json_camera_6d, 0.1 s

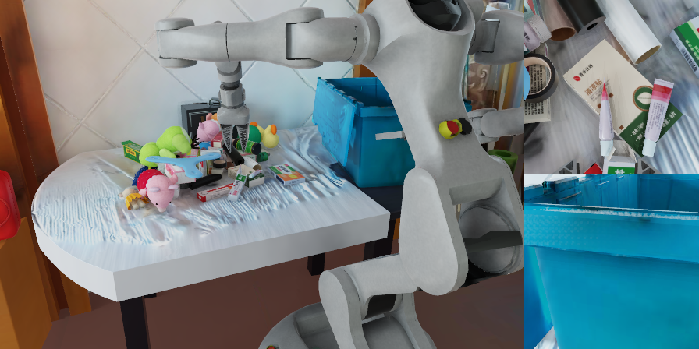R 433 -130 1357, -37 -1 93, 92 -13 36, 119. L -86 -92 1425, 4 76 65, 99 4 -10, 36. Camera 611, 1 -93 -38
{"right": {"position": [0.433, -0.130, 1.357], "rotation": [-0.120, -0.991, -0.062, 0.923, -0.134, 0.362], "gripper": 0.119}, "left": {"position": [-0.086, -0.092, 1.425], "rotation": [0.100, -0.648, 0.755, 0.994, 0.038, -0.099], "gripper": 0.036}}

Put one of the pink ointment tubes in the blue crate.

{"right": {"position": [0.433, -0.130, 1.357], "rotation": [-0.120, -0.991, -0.062, 0.923, -0.134, 0.362], "gripper": 0.119}, "left": {"position": [-0.088, -0.086, 1.427], "rotation": [0.085, -0.643, 0.762, 0.996, 0.030, -0.086], "gripper": 0.036}}
